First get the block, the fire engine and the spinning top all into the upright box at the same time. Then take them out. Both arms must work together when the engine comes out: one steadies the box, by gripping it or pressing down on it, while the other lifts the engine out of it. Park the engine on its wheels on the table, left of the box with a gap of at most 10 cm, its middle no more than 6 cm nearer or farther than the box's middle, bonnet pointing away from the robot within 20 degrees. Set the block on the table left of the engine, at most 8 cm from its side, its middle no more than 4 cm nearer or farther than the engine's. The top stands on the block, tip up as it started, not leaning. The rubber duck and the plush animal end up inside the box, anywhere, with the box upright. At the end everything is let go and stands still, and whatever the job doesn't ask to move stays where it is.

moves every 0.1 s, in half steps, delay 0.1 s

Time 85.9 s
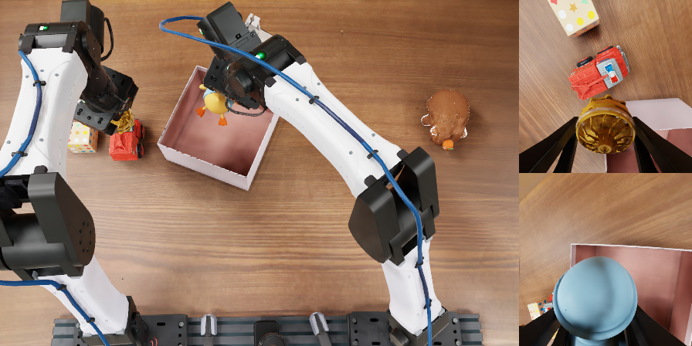C572 R487681351476588541587538469042 L437686338501600506540494591051

R456460468506498506490 L422472517509510505490
R449472463503498503490 L404476519508510507490
R458474470 L427480515507508505490
R474492484502500501490 L431492514504510506490
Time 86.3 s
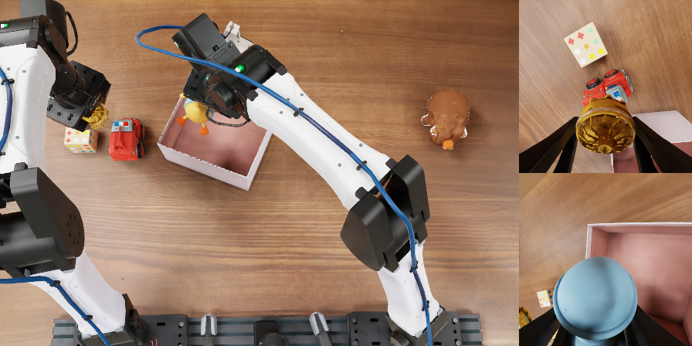C572 R478680345473587540587540472042 L424684339500600507542493591051

R491508495499502497490 L427502515502510505490
R496514499 L418506516501508504490
R495510496499502497490 L432518512501508503490
R496504494 L456522512501508503490
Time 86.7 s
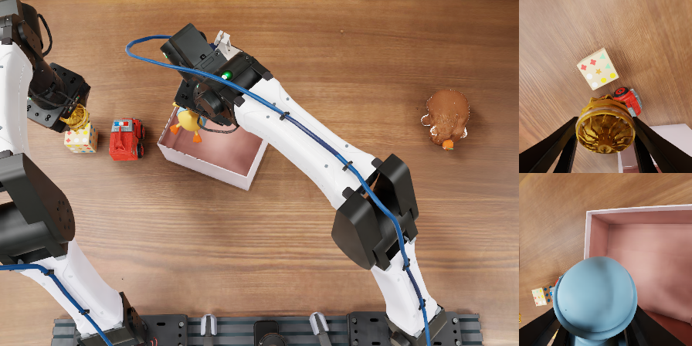C572 R477684344475589538588538470042 L416688339501600504543496590051

R494504494501500498490 L471522511501508503490
R496502494501500498490 L476522508501506503490
R496504494499498497490 L475522506
R498498495 L478514501
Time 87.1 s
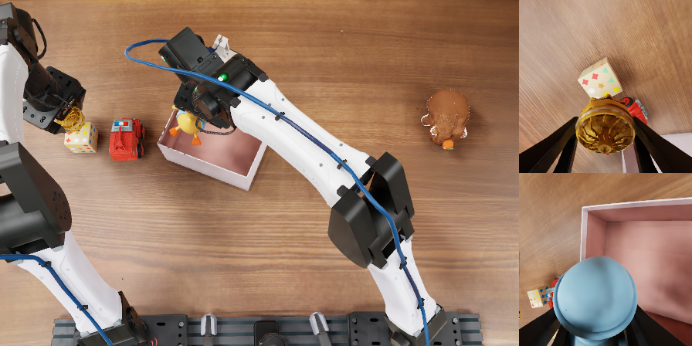C572 R477687344476590537588536469042 L413693340501600503546497589051

R496494494 L481514500499502502490
R496488494 L483514500
R496490494503500499490 L482516502
R494494494 L485516501499500502490
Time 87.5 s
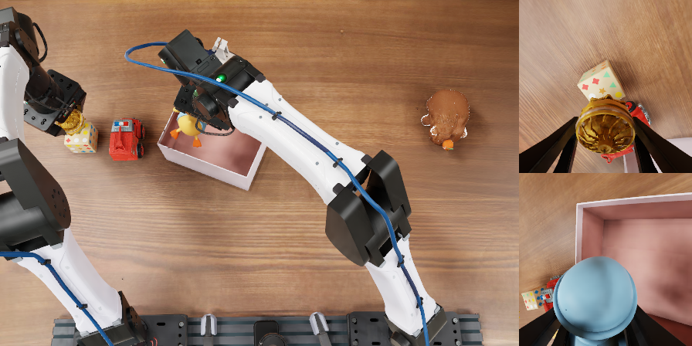C572 R477689344477590536588535469042 L413696340501600502546498589051

R494496494 L485516499
R496492494 L485510501
R499488497 L485504501
R499488497 L485500501
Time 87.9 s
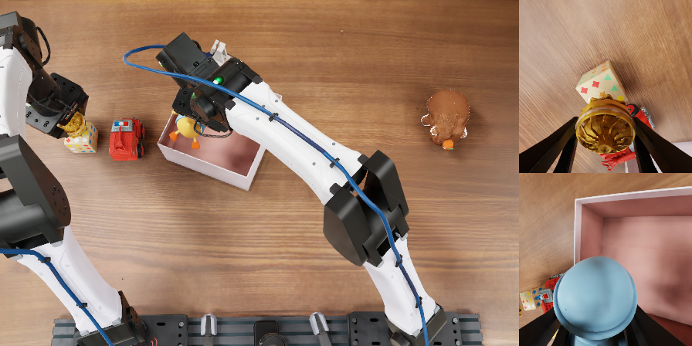C572 R476690344477591536589535469042 L413698340502600501546499589051

R499488496 L485498501
R499488496 L485498501
R499488496 L484498503
R499488496 L484498503
R499488496 L484498503
R501488496 L484496503
R501488498 L484498503
R503488499 L487498502
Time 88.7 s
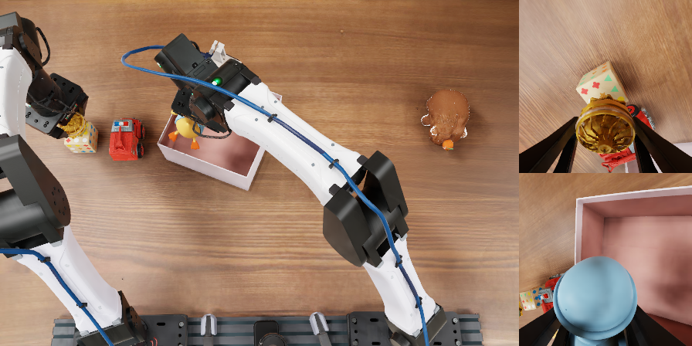C572 R476690343478590536589534469042 L412698340502600501546499589051

R503488499 L489498502
R503488499 L489498502
R503488499 L489496500
R503488499 L489498502
R503488499 L489498502
R503488499 L489498500
R503488499 L489498500
R501490498 L489498500
R501490498 L489498500
R501490498 L489498500
R501490498 L491498501
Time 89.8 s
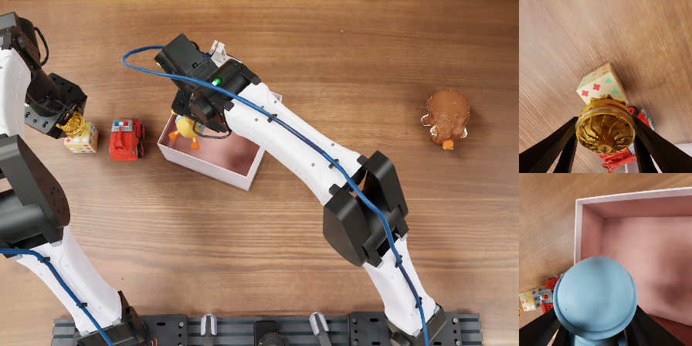C572 R476690343478590536589534469042 L412698340501600501546498589051

R501490498 L493498502
R501488498 L493496502
R501488498 L493496502
R500488500 L493498502
R500486500 L493496502
R498486499 L493496502
R498486499 L493498502
R500496506500498500490 L493500502
R501504515499496497490 L492504499
R502534520494496494490 L490510499497500501490
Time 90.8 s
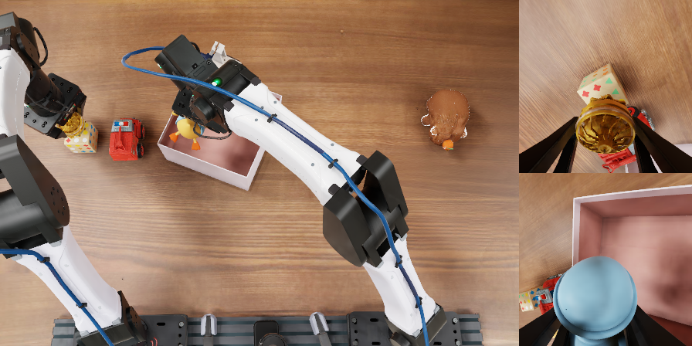C572 R476690343479591536589533469042 L411698340501600502546498589051

R500562525491496490490 L489516496
R501572522489496490490 L490514499
R505586515487496489490 L490512499
R505584515486498491490 L492512499497502501490
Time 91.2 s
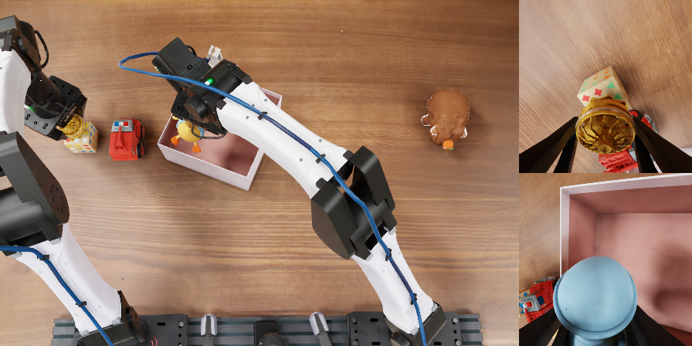C572 R476698344482593532591528469042 L411701340502600500546499589051

R503572516490498492490 L491512497
R502580513488498492490 L492514497
R502584511486498491490 L492514499
R502568511489498494490 L492512499
